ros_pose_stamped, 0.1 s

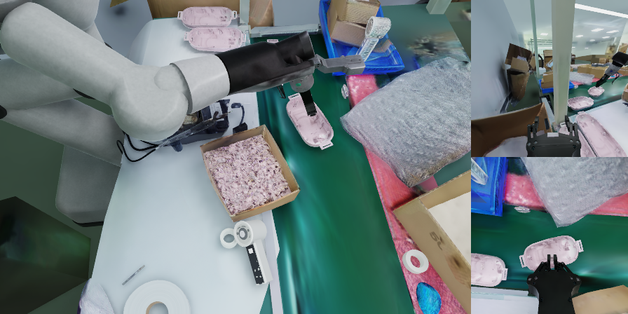R 616 -193 46, 37 3 -93, 7 -100 0, 9. L 366 320 166, 93 -28 -24, -29 -96 0, 69. Camera 366 -714 790, 3 46 -89, 100 -7 -1
right_pose: {position: {x: 0.6162, y: -0.1927, z: 0.0460}, orientation: {x: -0.981, y: -0.033, z: -0.189, w: 0.007}}
right_gripper: {position: 0.0086}
left_pose: {position: {x: 0.3660, y: 0.3201, z: 0.1656}, orientation: {x: 0.778, y: -0.115, z: 0.612, w: 0.091}}
left_gripper: {position: 0.0694}

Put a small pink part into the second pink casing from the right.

right_pose: {position: {x: 0.6162, y: -0.1928, z: 0.0351}, orientation: {x: -0.981, y: -0.032, z: -0.189, w: 0.007}}
right_gripper: {position: 0.0000}
